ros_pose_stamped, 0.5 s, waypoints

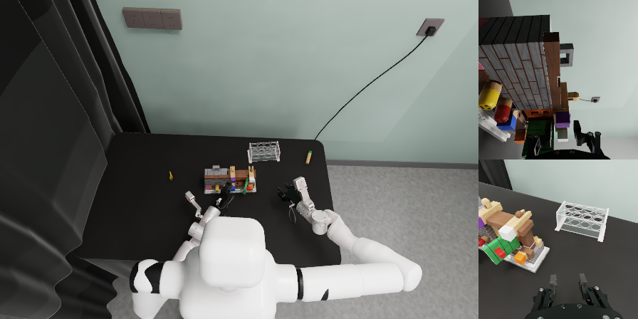R 453 -229 141, 78 46 -42, 50 -86 0, 33. L 458 21 142, 90 -43 1, -1 0 100, 32. Camera -137 -11 1309, 53 0 -85, 3 -100 3
right_pose: {position: {x: 0.4530, y: -0.2289, z: 0.1414}, orientation: {x: -0.813, y: -0.219, z: -0.520, w: 0.140}}
right_gripper: {position: 0.0325}
left_pose: {position: {x: 0.4577, y: 0.0207, z: 0.1423}, orientation: {x: 0.598, y: 0.374, z: 0.380, w: 0.598}}
left_gripper: {position: 0.0324}

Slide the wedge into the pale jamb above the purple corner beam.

right_pose: {position: {x: 0.4531, y: -0.2289, z: 0.1415}, orientation: {x: -0.813, y: -0.220, z: -0.520, w: 0.140}}
right_gripper: {position: 0.0331}
left_pose: {position: {x: 0.4502, y: 0.0249, z: 0.1425}, orientation: {x: 0.597, y: 0.375, z: 0.381, w: 0.598}}
left_gripper: {position: 0.0331}
